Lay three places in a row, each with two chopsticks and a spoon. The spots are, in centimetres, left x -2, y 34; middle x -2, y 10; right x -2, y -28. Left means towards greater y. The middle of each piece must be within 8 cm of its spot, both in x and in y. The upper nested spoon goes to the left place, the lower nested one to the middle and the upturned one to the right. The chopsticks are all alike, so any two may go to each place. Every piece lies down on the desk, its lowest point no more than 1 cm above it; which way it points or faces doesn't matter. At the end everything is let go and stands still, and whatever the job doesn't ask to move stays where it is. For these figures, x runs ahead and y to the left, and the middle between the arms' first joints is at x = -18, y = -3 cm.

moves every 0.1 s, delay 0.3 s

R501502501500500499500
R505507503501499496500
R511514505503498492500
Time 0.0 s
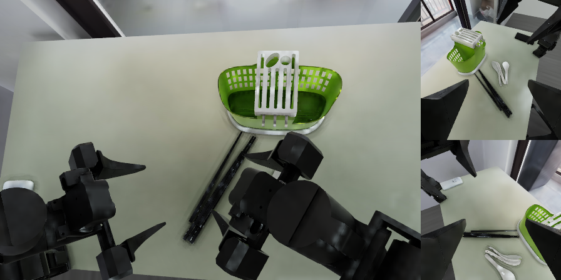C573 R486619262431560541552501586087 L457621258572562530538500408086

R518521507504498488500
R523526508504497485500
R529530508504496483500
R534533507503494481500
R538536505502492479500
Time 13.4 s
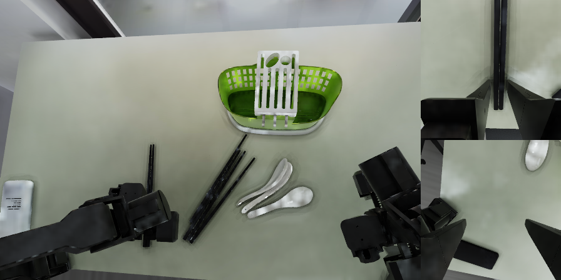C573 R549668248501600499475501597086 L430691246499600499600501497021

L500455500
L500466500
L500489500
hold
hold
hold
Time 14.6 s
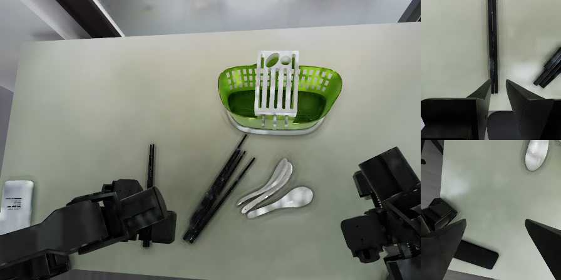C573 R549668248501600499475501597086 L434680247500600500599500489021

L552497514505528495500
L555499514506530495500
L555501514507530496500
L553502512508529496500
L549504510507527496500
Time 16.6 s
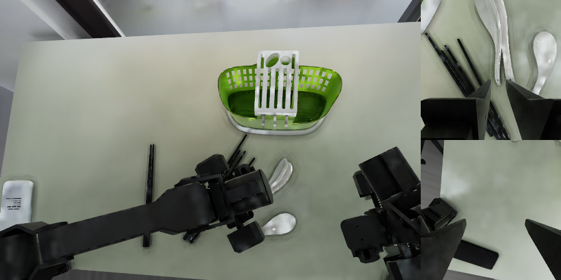C573 R549668248501600499475501597086 L485682259521597510545499411021

L500514500
L500515500
L503513502
L507510504
L508506504
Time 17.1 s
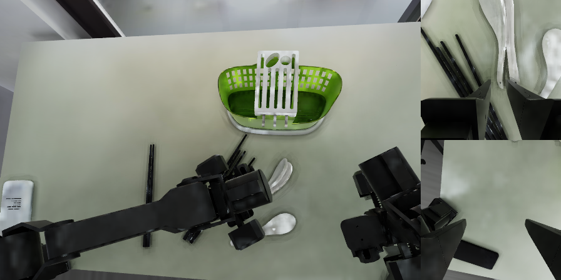C573 R549668248501600499475501597086 L485688260521597510547499412021

L505505503
L503503499500501500489
L503501496500500500489
L502499497500500500488
L501500498500500500491
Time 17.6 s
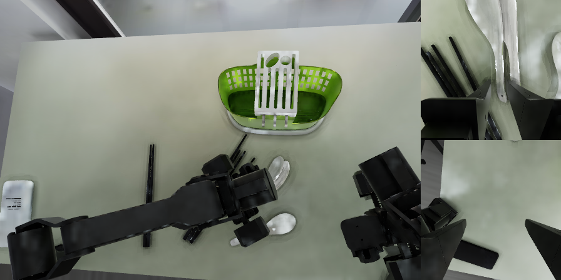C573 R549668248501600499475501597086 L487692261521597510547499412012

hold
hold
hold
L499492501
L499484502
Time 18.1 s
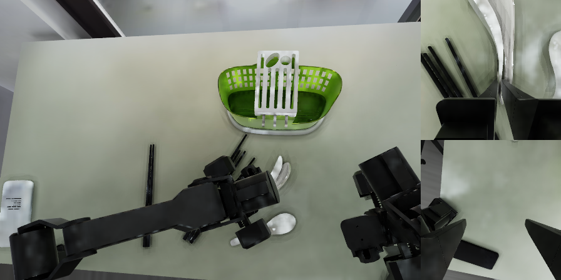C573 R549668248501600499475501597086 L488692260521597511546500411003

L491465503
L482451503
L487466502
L495488501
hold
hold
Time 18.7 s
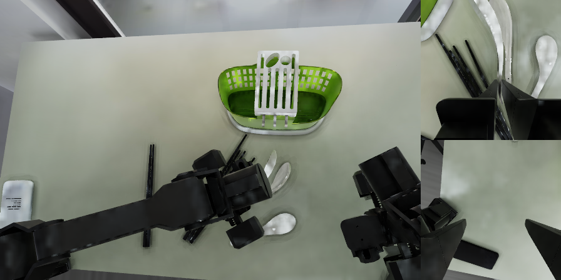C573 R549668248501600499475501597086 L483676262521597511547500412003

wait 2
L497499503
L488496512500498501496
L474491524500496501496
L459485534500493500496
L445483539500491500496
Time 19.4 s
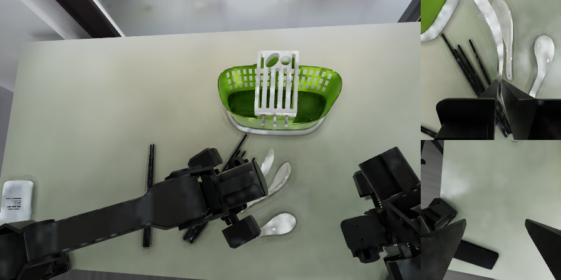C573 R549668248501600499475501597086 L481676263520597511548500412003

L432483540500490500496
L421483537499489500496
L412485530499487500496
L406489519500486500496
L403494507500486501496
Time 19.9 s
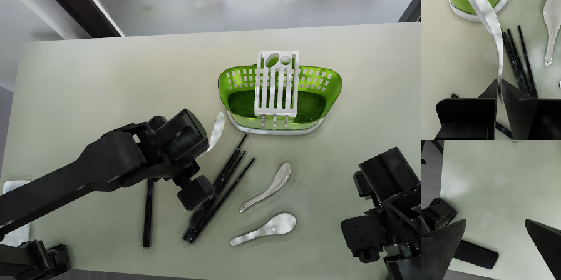C573 R549668248501600499475501597086 L452668282518597513561499421003

L406499494500486500496
L412505482500485500496
L420511473500485500496
L431515466500486500496
L443519462500487499496
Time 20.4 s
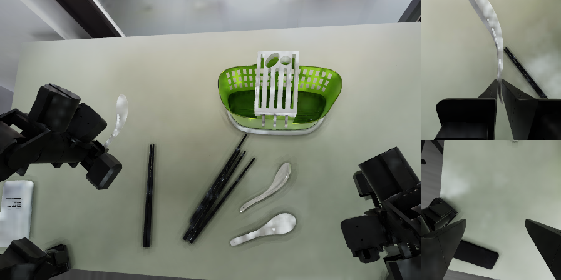C573 R549668248501600499475501597086 L405665284515597517579499439003

L456523461501487499496
L466524463501487500496
L475524467501489500496
L482522472501491500496
L488519479501493500496
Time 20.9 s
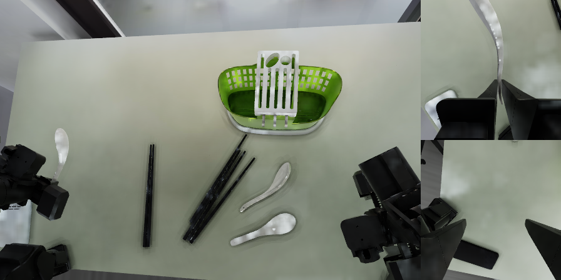C573 R549668248501600499475501597086 L378675265511597521592499460003

L492515485500495500496
L496509491500497500496
L499504497
L500501499
hold
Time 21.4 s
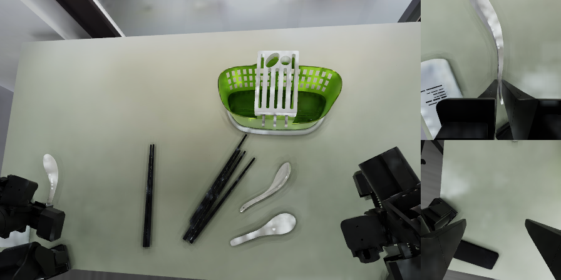C573 R549668248501600499475501597086 L372683255508597523596499470003

hold
hold
hold
L500506500
L500512500
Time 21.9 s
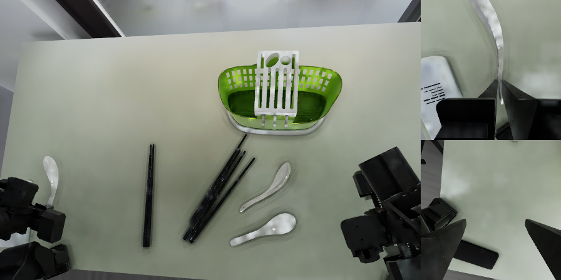C573 R549668248501600499475501597086 L372683255508597523596499471003

L500515500
L500513501
L500512500
L500510500
L500505500500500500522
L500501500500500500522
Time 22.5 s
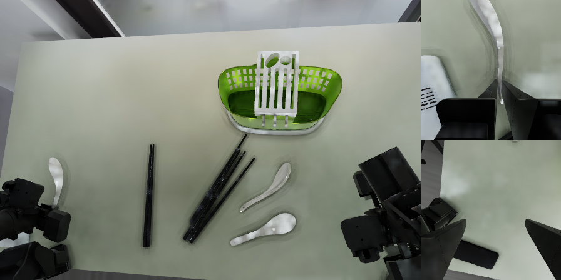C573 R549668248501600499475501597086 L372689255508597524596499471003

L500500500500500500519
hold
hold
hold
hold
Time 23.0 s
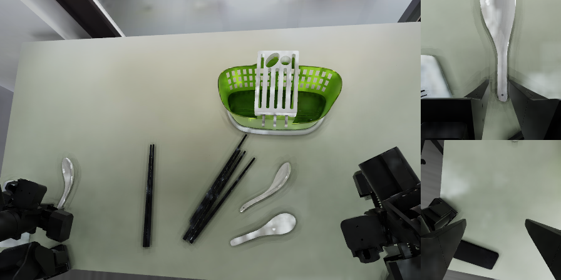C573 R549668248501600499475501597086 L372690255508597524596499471026

L500487500
L500473500
L500465500
L500466499
L500480500
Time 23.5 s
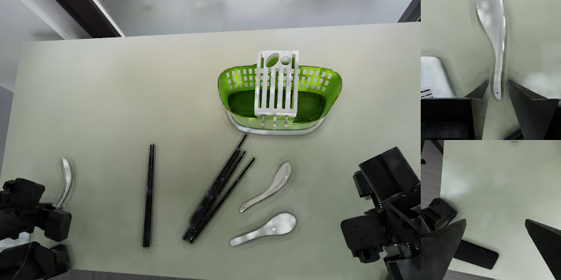C573 R549668248501600499475501597086 L372685255508597523596499471026

L500494500
hold
hold
hold
L501499501
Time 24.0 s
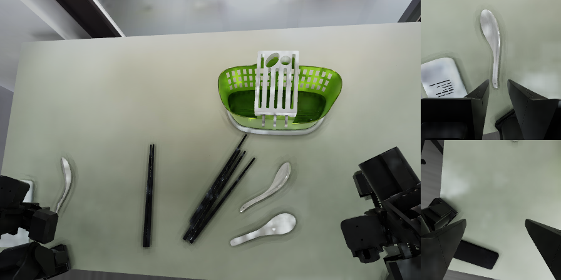C573 R549668248501600499475501597086 L372677255508597524596499471026

L502495505500502500500
L504489511500504500500
L507484517500505500500
L511480523499506500500
L516478529499508500500
L522477535500509500500
L530477539500510500500
